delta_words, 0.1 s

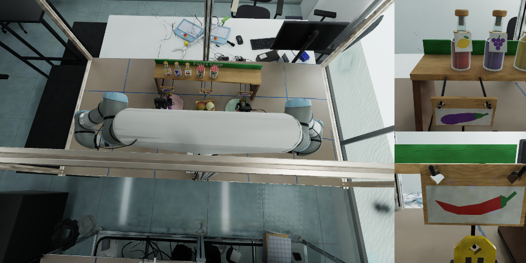R 391 1424 708, 6 25 97, 100 -1 -7, 44. L -273 1293 690, 6 39 92, 100 -1 -6, 62. Camera 1540, -1 96 29, 100 1 0

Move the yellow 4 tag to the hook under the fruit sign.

R left 1 up 3 near 6 tipaway 0 close 13 L right 0 open 1
